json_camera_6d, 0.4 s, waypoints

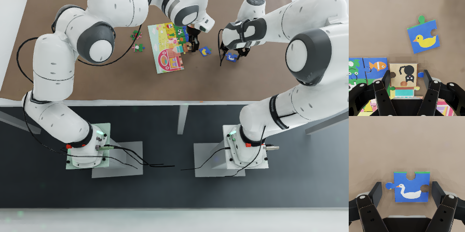R 304 -322 1079, -1 32 95, 94 33 -10, 75. L 94 -377 1079, 0 34 94, 19 92 -34, 67. Camera 913, 1 -33 -94
{"right": {"position": [0.304, -0.322, 1.079], "rotation": [0.342, -0.888, 0.307, 0.940, 0.326, -0.105], "gripper": 0.075}, "left": {"position": [0.094, -0.377, 1.079], "rotation": [0.981, -0.183, 0.063, 0.194, 0.921, -0.338], "gripper": 0.067}}

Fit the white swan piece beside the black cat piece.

{"right": {"position": [0.306, -0.323, 1.079], "rotation": [0.340, -0.889, 0.306, 0.941, 0.322, -0.107], "gripper": 0.075}, "left": {"position": [0.100, -0.379, 1.092], "rotation": [0.980, -0.184, 0.077, 0.199, 0.926, -0.320], "gripper": 0.056}}
